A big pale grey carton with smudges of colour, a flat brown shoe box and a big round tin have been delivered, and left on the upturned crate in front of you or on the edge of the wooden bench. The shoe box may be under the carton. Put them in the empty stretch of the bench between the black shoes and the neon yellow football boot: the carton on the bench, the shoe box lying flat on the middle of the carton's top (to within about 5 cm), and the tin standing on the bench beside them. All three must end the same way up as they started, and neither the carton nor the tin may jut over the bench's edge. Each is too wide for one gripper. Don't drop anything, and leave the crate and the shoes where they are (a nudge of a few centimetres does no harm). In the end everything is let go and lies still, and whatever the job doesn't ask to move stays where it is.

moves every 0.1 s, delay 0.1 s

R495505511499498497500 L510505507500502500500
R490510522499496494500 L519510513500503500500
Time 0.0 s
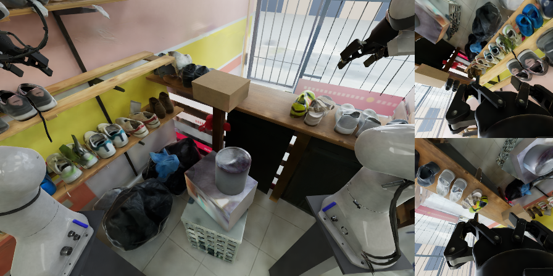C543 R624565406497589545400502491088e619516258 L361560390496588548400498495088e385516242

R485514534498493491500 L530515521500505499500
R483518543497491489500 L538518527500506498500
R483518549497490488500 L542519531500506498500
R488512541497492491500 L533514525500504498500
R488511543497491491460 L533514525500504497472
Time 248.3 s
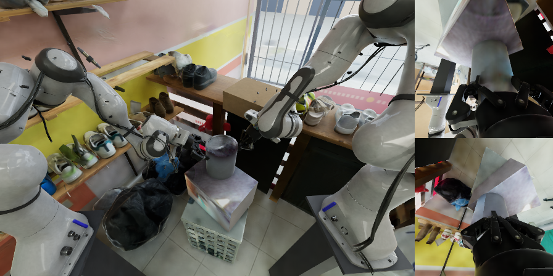C543 R537668406456590503508507401000e617521381 L500671404575566507490500600089e378559382

R404468481501494516500 L577452489501502485500
R404468481501494516500 L578452489502502485500
R427477487501496512500 L562464491501502488500
R449486492501497509500 L545475493501502492500
R471493496500499505500 L528486494500501495500
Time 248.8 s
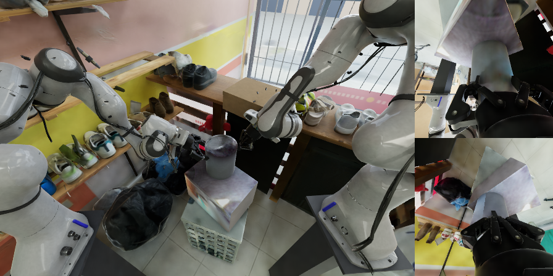C543 R537667406456590503508508401000e617520381 L499671404575566507490500600089e377559382

R493499500500499502500 L510497496500501498500
R492499500 L509497496
R491498500 L508497496
R490498500 L508497496
R490498501 L508497496
R490498501 L508497496
R490498501 L508497496
R490498501 L508497496
R490497501 L508497496
R490497501 L508497496
R490497501 L508497496
R490497501 L508497496
R490497501 L508497496
R490497501 L508497496
R477494499501498504500 L519490496500501496500
R463490498501497507500 L529484496500501494500
R449483496502497509500 L541472496501501491500
R435476494503496511500 L553461497502501489500
R432472496503496512500 L556453498503501487500
R429468497504496512500 L560445499503501486500
R429461498505496512500 L560437499503501486500
R429455498505497512500 L560430499504501487500
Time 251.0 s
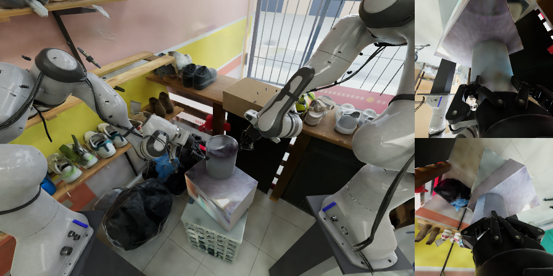C543 R538668406456590503508507401000e617520380 L500670404575566507491500600088e378558382

R429449497504497512500 L560424497503501488500
R429445493503497512500 L560420494503502488500
R431444489502497513500 L563419490502502488500
R433444485502497513500 L565420487501503488500
R439450478502497513500 L571426481501503488500
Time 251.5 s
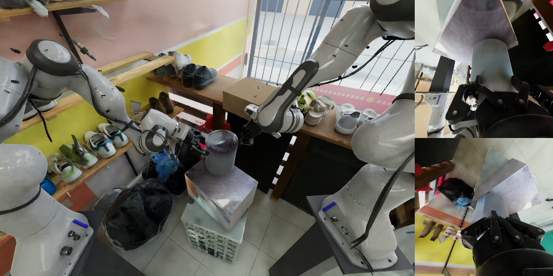C543 R537662409456590505507509401000e618516377 L500664407574566509490498599089e378553380

R445456471502497513500 L577432476501503489500
R455463461502497513500 L586438467501502489500
R464467454502497513500 L595442461502501489500
R467469453502497514500 L598444459502500488500
R467469454502496515500 L598445461503499487500
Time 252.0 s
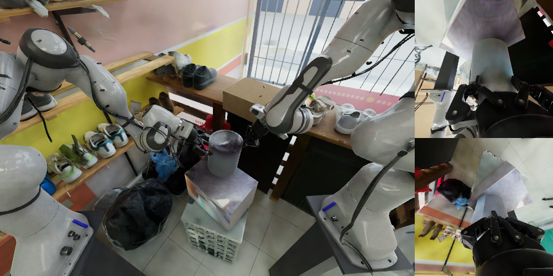C543 R543658401457590504506508401000e622511371 L505658399573568506493499600089e383545378

R456468465503496516500 L588448470503499486500
R500500500500500500500 L500500500500500500500
R500500500500500500500 L500500500500500500500
R495497507 L504496497
R494497506 L497502498
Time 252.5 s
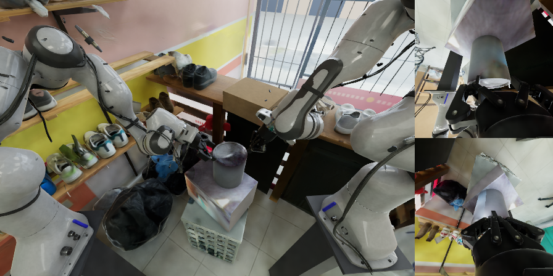C543 R547658393456590503507506400000e625510370 L509660393571570504494500600088e389543377

R495497505 L492503502
R495497504 L490503505
R495497504 L490503506
R495497504 L490503506
R495497504 L490502505
R496497503 L491502504
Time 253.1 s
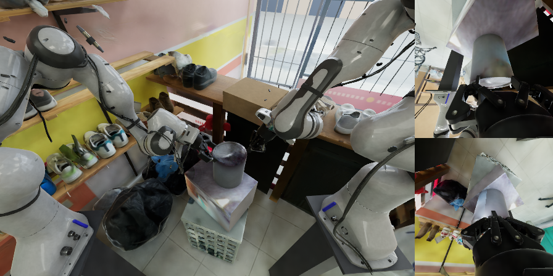C543 R546658394456590503507506400000e625510370 L509660392571570504495500600088e390543377

R496498502 L493501502
R496498501 L496500500
R497498500 L499499497
R498499500 L500499496
L501499496
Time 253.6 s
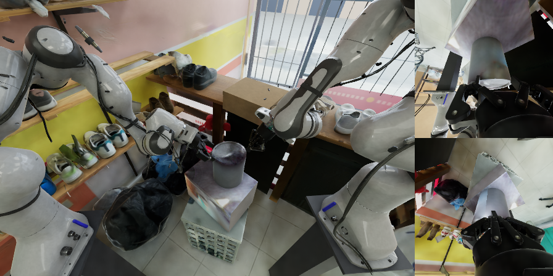C543 R546657395456590503507507401000e625510370 L507661394571570504493501600088e389543377

L501498498
L501498499
L502498500
L501498500
hold
hold
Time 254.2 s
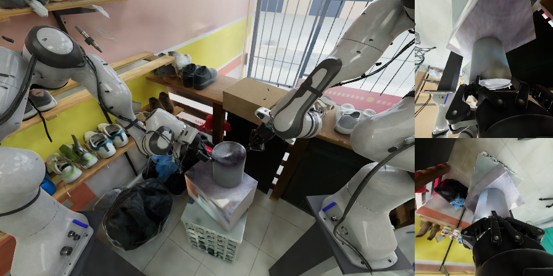C543 R546657395456590503507507401000e625510370 L507660393571570504494501600088e389543377

hold
hold
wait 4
R504500500 L491500499
R508500500 L482500498
R509508500 L483509498500500501500
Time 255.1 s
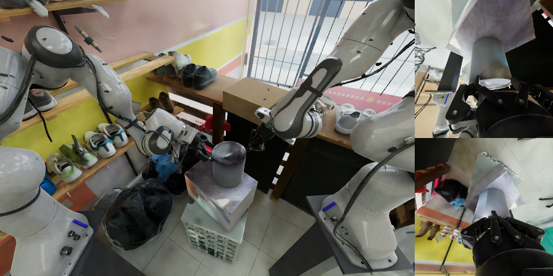C543 R546657395456590503507507401000e625510370 L506660393571570504494500600088e388543377

R509514499501500500500 L488515498500499503500
R509518499 L495520498500499503500
R507517497 L501517498
R506518497 L503517499500499503500
R507517498501498498500 L505517500
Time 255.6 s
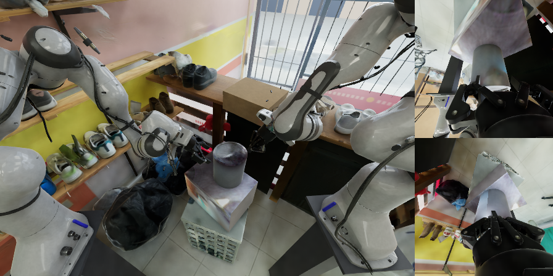C543 R547659395455589505505508400000e626512372 L502663392570572504494501600088e386544377

R507517499502498498500 L505518502500498503500
R507517499502498498500 L505519504500498503500
R508516499502497498500 L506519504500498503500
R508516499501498498500 L507518504500498502500
R509516500501498498500 L507518504500497502500
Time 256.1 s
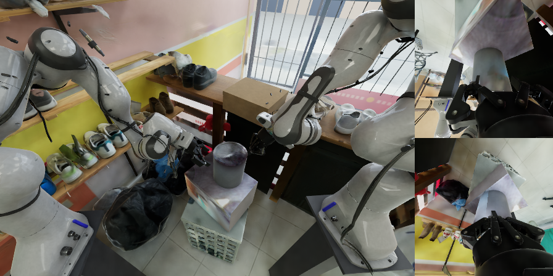C543 R547663395455589506505509401000e624516376 L501667391567574504494500600088e389544377

R509513500501498497500 L507515504
R509511500501498497500 L507513504
R509509501501498497500 L507511504
R509508501501498497500 L506511504
R509507501501498497500 L506510504
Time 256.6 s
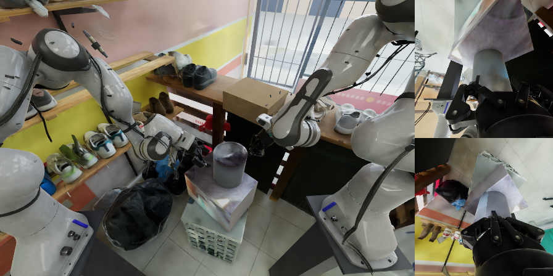C543 R547665395454589506505509400000e624518378 L501669391566575504494500600088e392544377

R509507501501498497500 L506509503
R508506500 L505506501
R507505501 L503503501
R506503501
R505501501
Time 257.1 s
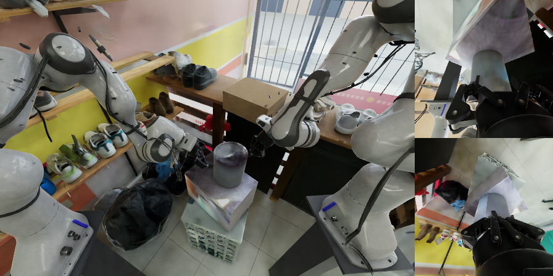C543 R548667395456590505507509401000e622518378 L503672392566575505492500600088e394547378

R503500501 L498499500
L498498500
L499498499
L499498499
L499498499
L499498499
L499498499
L499498499
L499498499
L499498499
L499498499
R502494504498504498500 L499498499
R503490509497507496500 L499498499
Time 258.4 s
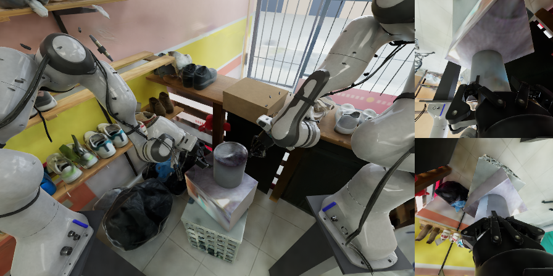C543 R549667395457590506507509401000e622517378 L503672392566575506491500600088e394547378

R503483517494513493500 L499499499
R501476523492517490500
R499472528492521489500
R497469531493523489500
R493468532494524490500
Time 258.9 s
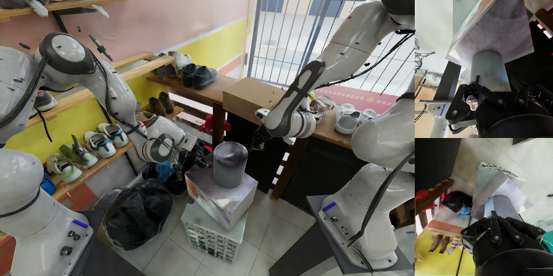C543 R551663403465593507489503401000e617510371 L503671392566575506491500600088e394546377

R492470533495525490500
R490472534497526492500
R488474535498527493500
R485476534499527495500
R485480534499527496500
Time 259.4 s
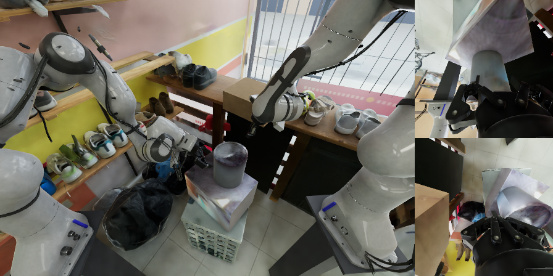C543 R548653417477597513459503409000e602502357 L503671392566575506491500600088e394546377

R484483535500527498500
R485486535501527498500
R486489536503527499500
R486491536504526499500
R485494536505526499500
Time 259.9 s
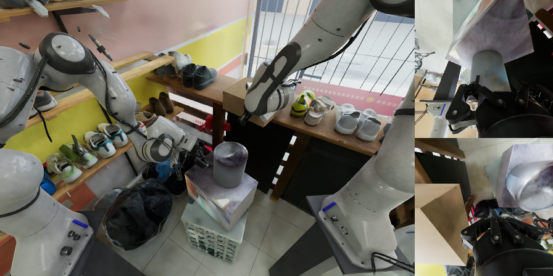C543 R543644431484596524431506428000e592502351 L503671392566575506491500600088e394546377

R485497537506526499500
R486498538508525499500
R486498539510524499500
R487498541512524500500
R488497541513523500500
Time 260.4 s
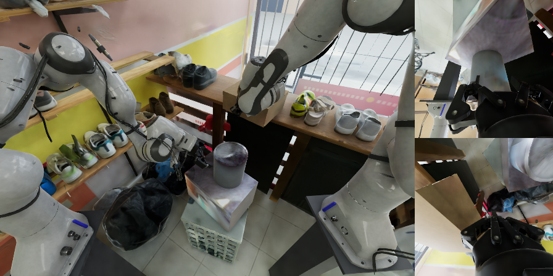C543 R538639444491593537412510454000e581505347 L503671392566575506491500600088e394546377

R492501532511516499500
R493501531511514499500
R495500529511513500500
R496499529511513500500
R497500522509510500500
